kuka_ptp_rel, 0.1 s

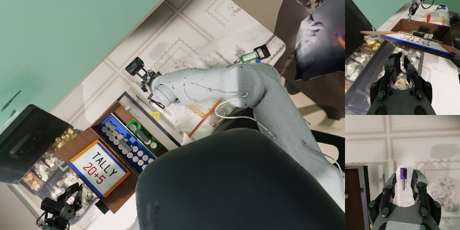R joints 5 -94 -56 -66 51 21 -2, 522 26 60, 52 27 -81, 47 -88 0, 40. L joints 71 -4 9 -89 40 1 71, 185 387 131, 73 -61 -30, -64 -77 0, 3. Camera 190 20 1054, 15 -5 -99, -32 -95 0

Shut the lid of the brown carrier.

R: GRIP(40.2)
L: PTP_REL {A1 -0.12, A2 -0.77, A3 -0.13, A4 0.05, A5 -0.10, A6 0.36, A7 -0.58}
L: GRIP(2.5)
